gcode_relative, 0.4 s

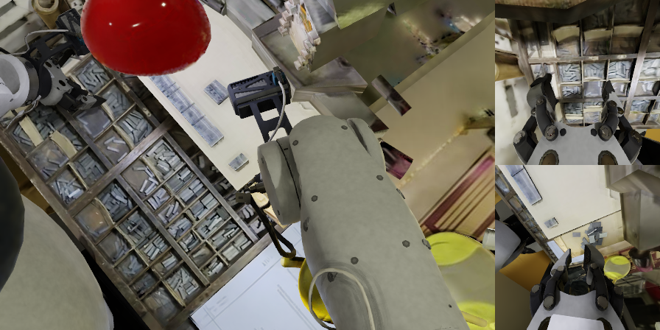R 363 -84 175, 7 16 -98, 91 -41 0, 23. L 255 294 -57, 50 -4 -86, -9 -100 -1, 85. Camera 231 -146 952, 13 13 -98, 73 -68 0

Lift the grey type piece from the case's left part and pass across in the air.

T1 G91 G1 X0.3 Y0.1 Z-0.7 A0.0 B0.0 C0.0 S21.6
T2 G91 G1 X3.3 Y12.1 Z-4.6 A1.2 B1.5 C0.5 S53.2
